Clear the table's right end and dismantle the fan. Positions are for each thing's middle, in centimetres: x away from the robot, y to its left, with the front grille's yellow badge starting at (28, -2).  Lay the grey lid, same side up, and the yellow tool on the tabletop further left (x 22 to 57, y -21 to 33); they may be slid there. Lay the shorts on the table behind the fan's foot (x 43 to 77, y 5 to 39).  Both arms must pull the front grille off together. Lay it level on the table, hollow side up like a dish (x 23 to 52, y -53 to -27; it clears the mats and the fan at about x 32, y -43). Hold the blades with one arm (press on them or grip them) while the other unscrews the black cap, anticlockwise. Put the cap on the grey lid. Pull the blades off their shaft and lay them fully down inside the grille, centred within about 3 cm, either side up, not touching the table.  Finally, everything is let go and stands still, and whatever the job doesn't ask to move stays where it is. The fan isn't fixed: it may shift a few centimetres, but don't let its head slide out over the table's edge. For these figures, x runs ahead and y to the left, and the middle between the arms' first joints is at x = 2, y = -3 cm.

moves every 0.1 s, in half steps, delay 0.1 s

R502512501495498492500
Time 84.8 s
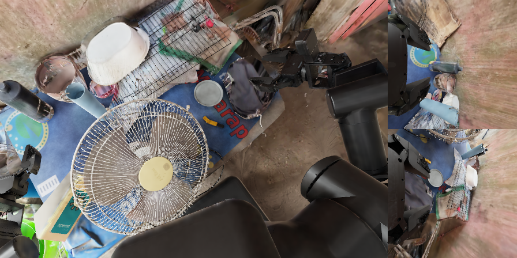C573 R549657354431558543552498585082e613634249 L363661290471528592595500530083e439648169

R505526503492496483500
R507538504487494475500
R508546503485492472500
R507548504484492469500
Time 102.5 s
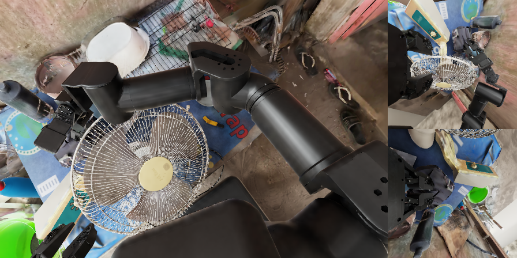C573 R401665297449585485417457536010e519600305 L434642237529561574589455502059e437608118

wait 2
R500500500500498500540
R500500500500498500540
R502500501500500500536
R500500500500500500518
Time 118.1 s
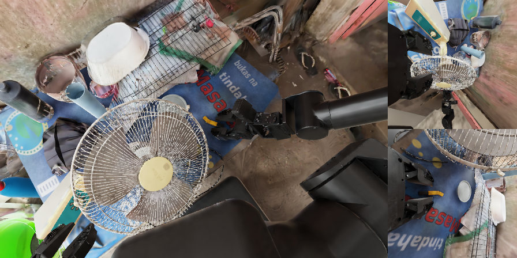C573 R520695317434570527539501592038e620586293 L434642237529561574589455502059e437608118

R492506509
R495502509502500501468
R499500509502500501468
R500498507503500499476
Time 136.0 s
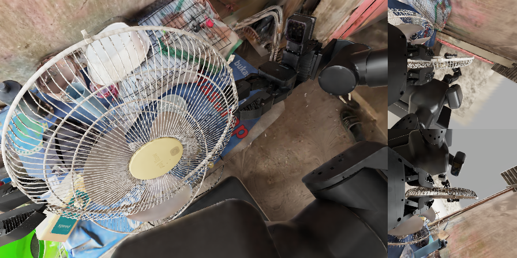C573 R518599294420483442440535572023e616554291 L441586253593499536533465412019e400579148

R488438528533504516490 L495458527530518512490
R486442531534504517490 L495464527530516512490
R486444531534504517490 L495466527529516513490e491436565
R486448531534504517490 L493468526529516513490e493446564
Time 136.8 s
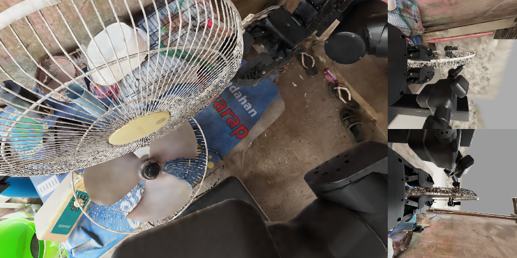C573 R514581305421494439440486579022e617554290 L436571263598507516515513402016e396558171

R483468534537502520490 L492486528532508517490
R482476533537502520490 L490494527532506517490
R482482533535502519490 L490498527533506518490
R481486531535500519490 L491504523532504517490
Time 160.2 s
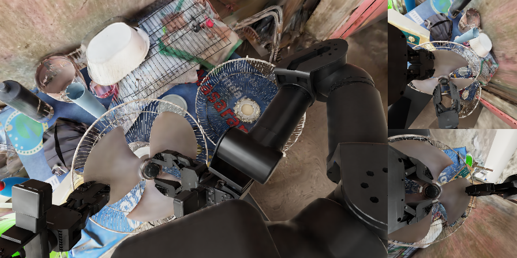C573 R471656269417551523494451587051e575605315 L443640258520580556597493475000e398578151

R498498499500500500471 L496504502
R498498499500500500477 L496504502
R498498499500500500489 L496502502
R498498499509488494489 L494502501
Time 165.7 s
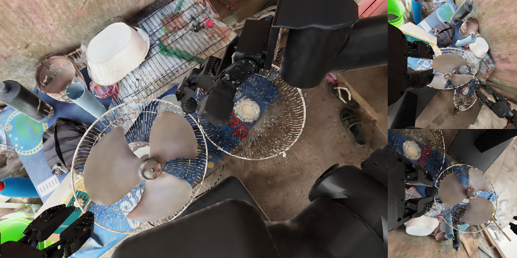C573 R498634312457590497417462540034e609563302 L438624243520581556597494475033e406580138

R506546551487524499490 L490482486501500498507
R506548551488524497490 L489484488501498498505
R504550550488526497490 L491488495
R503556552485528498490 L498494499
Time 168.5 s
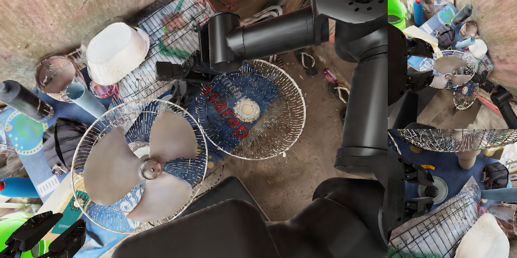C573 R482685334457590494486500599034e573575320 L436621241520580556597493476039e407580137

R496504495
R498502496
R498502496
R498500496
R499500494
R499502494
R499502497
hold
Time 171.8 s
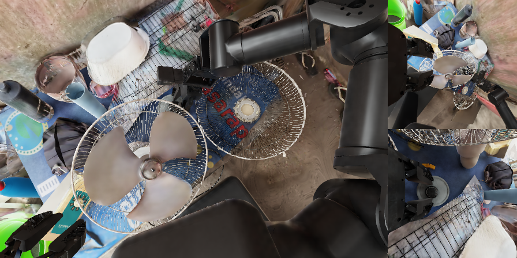C573 R484688333457590493487501599044e576576319 L436621241520580556597493476039e407580137

R551426520503504499500
R569422517503506499500
R577422501503510499508e601488462
R572420486504514500508e601500454
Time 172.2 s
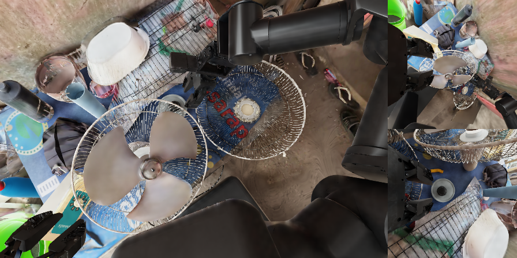C573 R495675336458591496491500600045e587572316 L436621241520580556597493476039e407580137

R540418450506514501513
R513418426506514501510
R499422410506512501513
R498426412507514500509
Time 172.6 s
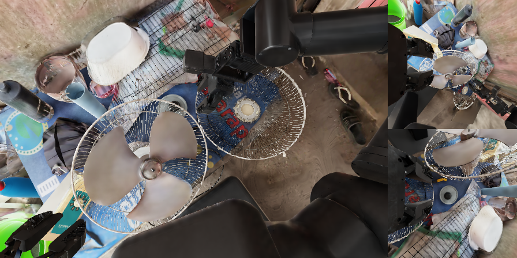C573 R504659323459591504505497600059e601570309 L436621241520580556597493476039e407580137

R495430410507514500512
R494430414507514500509
R486448423507514500512
R477464434507512500508e472488515
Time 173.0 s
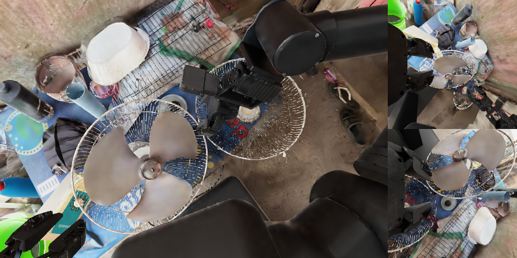C573 R503646305460591513517493598071e601567308 L436621241520580556597493476039e407580137

R477476434506512499505e462490519
R484486457502506501500
R476498459502506501500
R463502454503512499500
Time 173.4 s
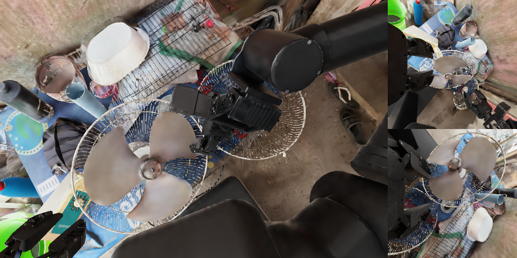C573 R499643296461590519524491597077e594564312 L436621241520580556597493476039e407580137

R460508435502512497500
R478508460501506498500
R474514463501506498500
R460518459503512499500
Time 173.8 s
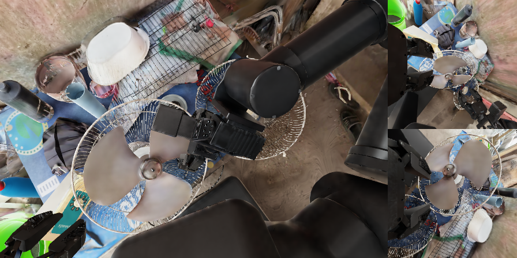C573 R492644287464590523531488594077e580561316 L436621241520580556597493476039e407580137

R453524443501512498500e386514524
R471516463501506498500e429514512
R468516464500506500505
R461516464503510499505
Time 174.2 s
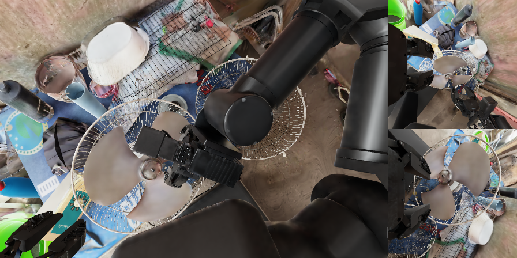C573 R486647279466590526536487592077e564563319 L436621241520580556597493476039e407580137

R460518459501510498505
R464514466500508500500
R480508483e452476487
R485506486500504500500e457464483
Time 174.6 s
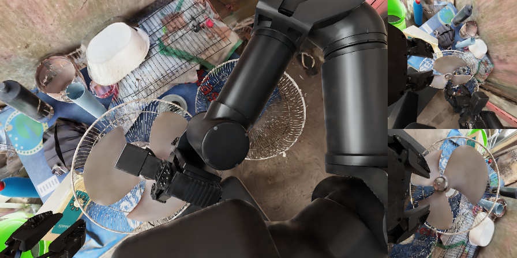C573 R478651271468591528541487590082e547564318 L436621241520580556597493476039e407580137

R484504492504506498500
R482508487
R483506489502504501500
R487504490e468472483
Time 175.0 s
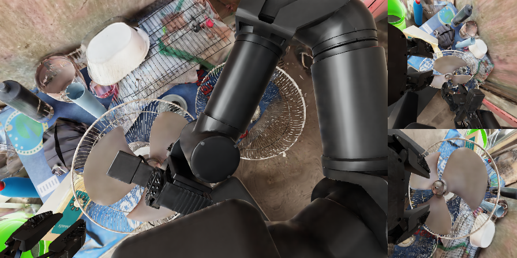C573 R476652269470590530544485589082e540560315 L436621241520580556597493476039e407580137

R488502493e470464479
R490500501503504499500
R492502497
R490502494
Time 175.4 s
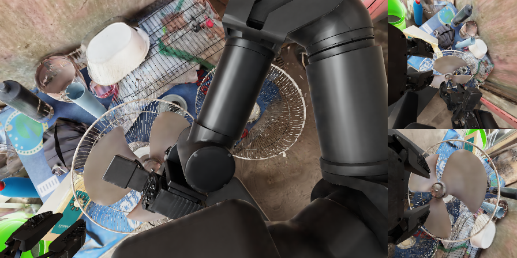C573 R474652268470590531545485588082e535556313 L436621241520580556597493476039e407580137

R491502495e479482485
R495502497e485480486
R497498505
hold
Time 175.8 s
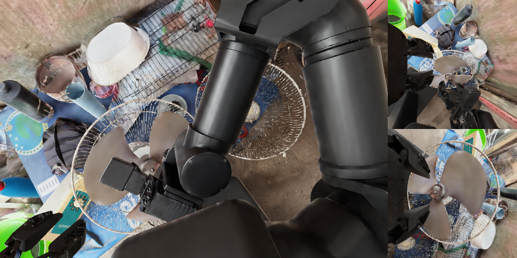C573 R473653267470590531545485588082e533555311 L436621241520580556597493476039e407580137

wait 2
R490512508
R484522514
R483526516
R493516507
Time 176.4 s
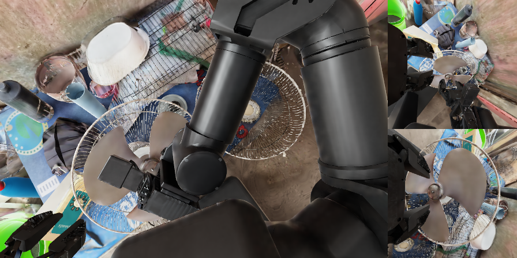C573 R471656269470590531546485588082e532555311 L436621241520580556597493476039e407580137

R494512506
R491512506
R493514507
R494512506
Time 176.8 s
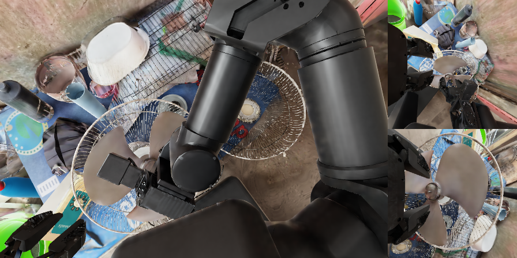C573 R469658270470590531546485588082e531556311 L436621241520580556597493476039e407580137

R495512504
R492510505
R494510506
R495508504
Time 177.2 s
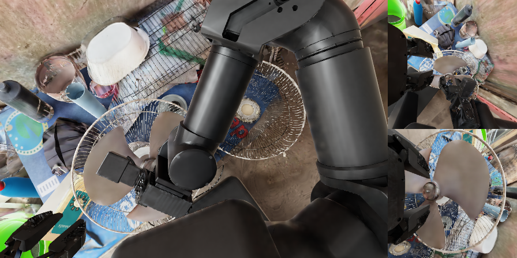C573 R468660271470590531546485588082e530557311 L436621241520580556597493476039e407580137

R497506501500500500472
R498504499500500500472
R500502500500500500475
R497502501500500500486
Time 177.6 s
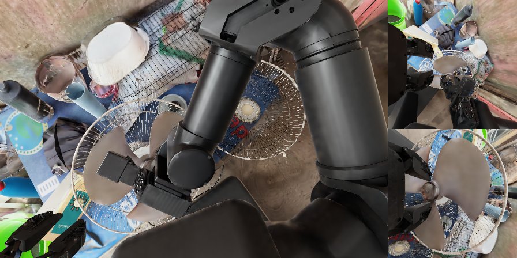C573 R468660271471590531546484588067e530558311 L436621241520580556597493476039e407580137

R499498502502502501490
R499498502502502501490
R497498501499500502490
hold
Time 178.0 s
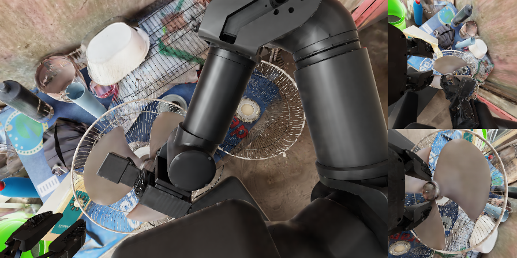C573 R468660271471590532546484587065e530558311 L436621241520580556597493476039e407580137

hold
hold
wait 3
R515476488
R531452477
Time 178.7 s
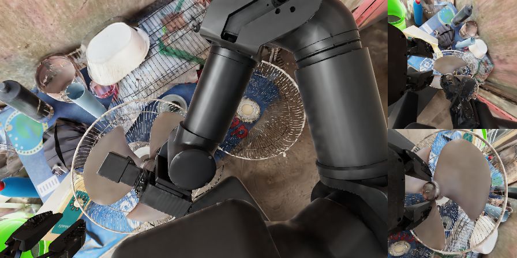C573 R469659270470590531546485588065e532556312 L436621241520580556597493476039e407580137

R557436484501500498490
R571440495497502498490
R571464518496502495490
R564488533496500495490
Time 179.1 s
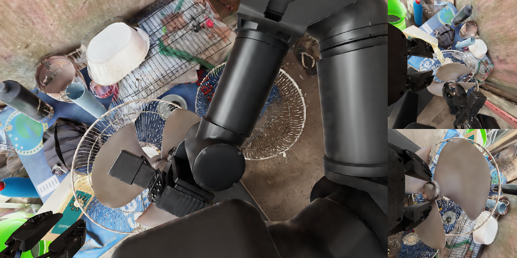C573 R482648270472591530547486587065e544552314 L436621241520580556597493476039e407580137

R563500543494502494490
R540500527
R537498528498502496490
R552500534496502495490
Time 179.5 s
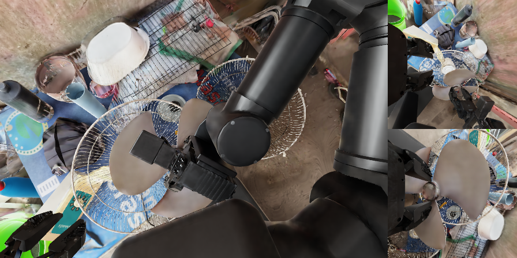C573 R491648277475593527547487587065e561551316 L436621241520580556597493476039e407580137

R563500543496504495490
R538500526
R538500526496502495490
R551500536494502494490
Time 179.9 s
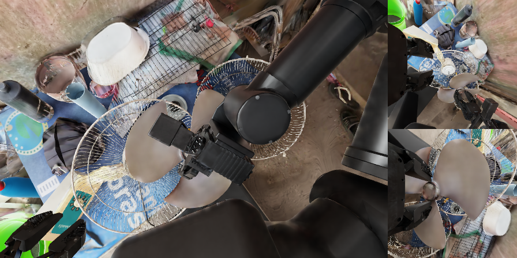C573 R500648283478594525548488587065e576553315 L436621241520580556597493476039e407580137

R560500547494506494490
R534500528e558526489
R534500528497502498490e555532487
R548500537495502497490
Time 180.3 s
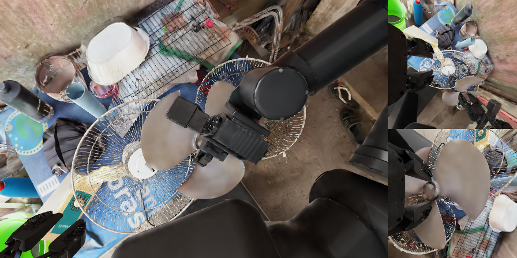C573 R508648290481596523549489586065e589557312 L436621241520580556597493476039e407580137

R559498546494504494490
R534498528
R534498528497504498490
R549500535496504495490
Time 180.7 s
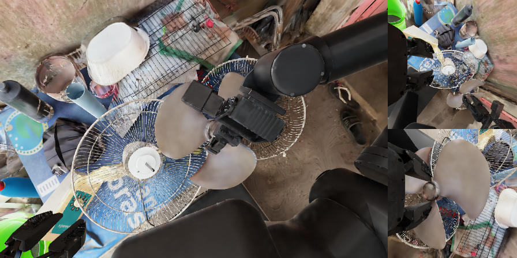C573 R518648297484597520550490586065e602565307 L436621241520580556597493476039e407580137

R559500546494504494490
R534498528
R534500528497504498490
R547500534493504496490
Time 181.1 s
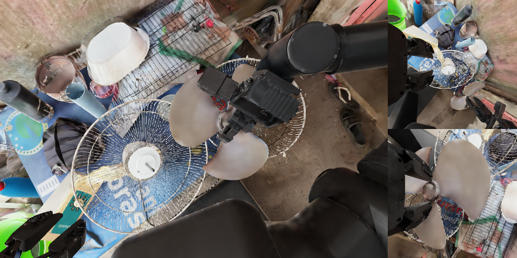C573 R527648303487598518551491585065e610570303 L436621241520580556597493476039e407580137

R557502545493506493490
R533500530498504496490
R531510529493504496490
R542520535489504491490
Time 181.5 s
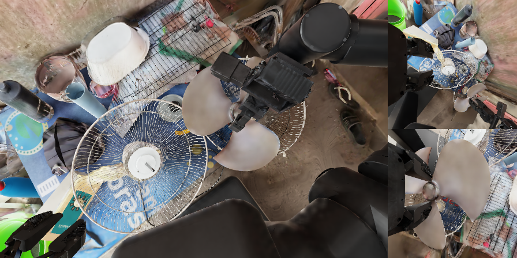C573 R536649310491599514552493585065e614574300 L436621241520580556597493476039e407580137

R552528549487508487490
R533518527491506492490
R526526526490508489490
R530542528485508486490
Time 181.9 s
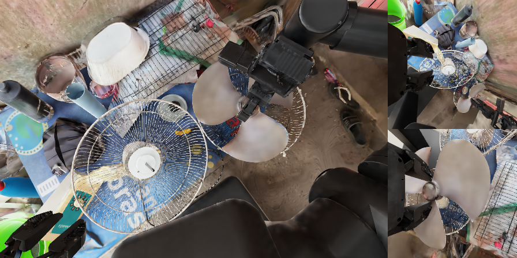C573 R543653317498600508556495583065e612574301 L436621241520580556597493476039e407580137

R540550539483510482490
R533552534482510484490
R526550530484508483490e450498535
R521542523485508486490e454504533
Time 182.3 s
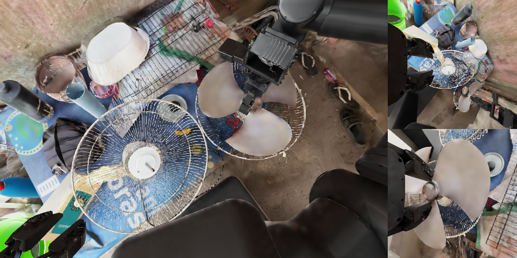C573 R549663324508600497560498580065e605570306 L436621241520580556597493476039e407580137

R514534518487506490490
R509518512494504494490
R506514509494504494490
R506516506494502494490
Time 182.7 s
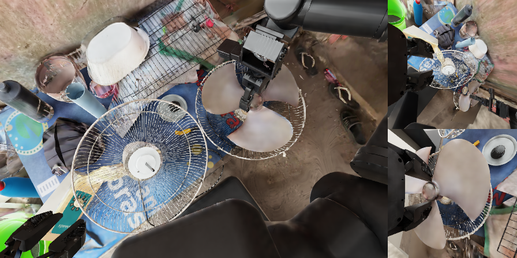C573 R552669328515598489563499578065e597571311 L436621241520580556597493476039e407580137

R506518509494502494490
R504514505495502497490
R503510507495502497490
R502510504e480490509
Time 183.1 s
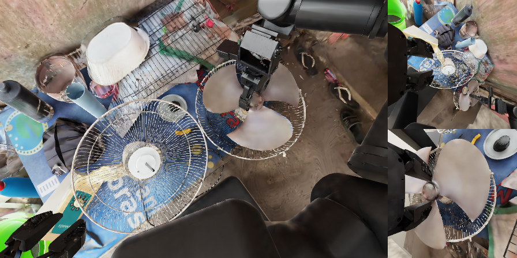C573 R553672329518597485564500577065e594571313 L436621241520580556597493476039e407580137

R502510504498502496490e480488506
R504508505
R504508505497502498490
R502506504
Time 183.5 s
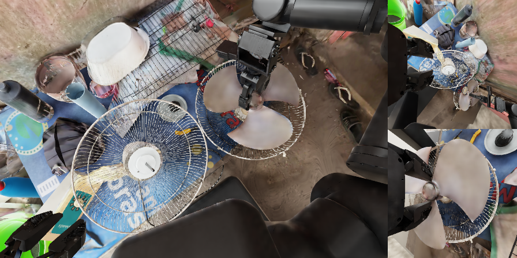C573 R554673330519597484565500576065e591570314 L436621241520580556597493476039e407580137

hold
R497498498e492490502
Re492490502
hold
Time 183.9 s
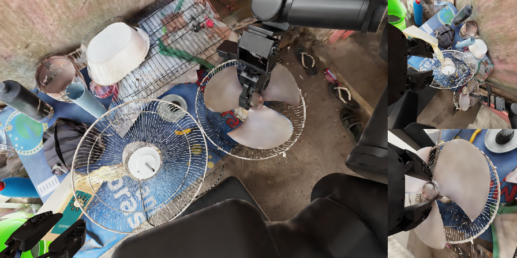C573 R554674331520597483565500576065e590569315 L436621241520580556597493476039e407580137

hold
hold
hold
hold
hold
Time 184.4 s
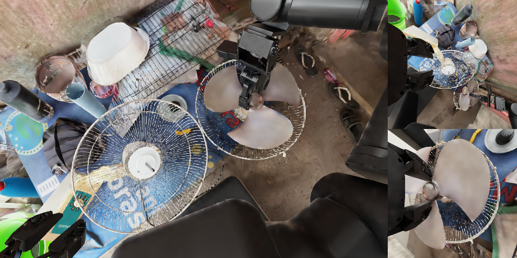C573 R554674330520597483565500576065e589569315 L436621241520580556597493476039e407580137

hold
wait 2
R500526500
R500546500
R502540497
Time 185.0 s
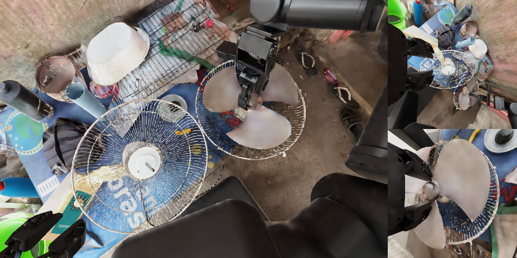C573 R554678331519597483565500576065e589570315 L436621241520580556597493476039e407580137

R500532500
R500530504
R502530501
R502526501
